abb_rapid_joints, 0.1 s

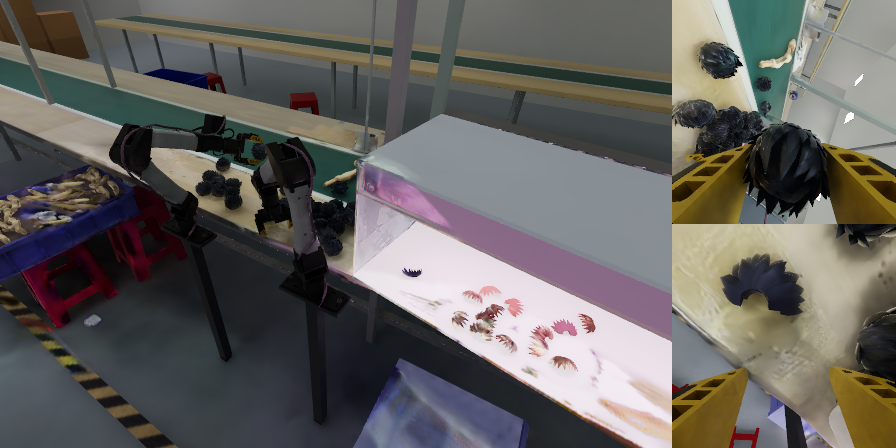R joints 62 104 59 -37 7 8, 175 6 16, 18 7 -98, 79 -61 10, 81. L joints 2 60 35 0 39 -99, 323 189 217, 73 -60 -33, 51 15 85, 62. Camera -605 -729 825, 68 42 -60, 53 -85 0
T_ROB_R: MoveAbsJ [62.0,103.6,59.5,-37.3,7.1,8.5], vmax, fine, tool0;
T_ROB_R: g_MoveTo 80.9;
T_ROB_L: MoveAbsJ [2.5,60.4,35.1,-0.1,39.4,-99.4], vmax, fine, tool0;
T_ROB_L: g_MoveTo 62.0;

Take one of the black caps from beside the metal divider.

T_ROB_R: MoveAbsJ [62.9,105.8,65.9,-37.5,8.6,23.0], vmax, fine, tool0;
T_ROB_R: g_MoveTo 82.2;
T_ROB_L: g_MoveTo 50.8;
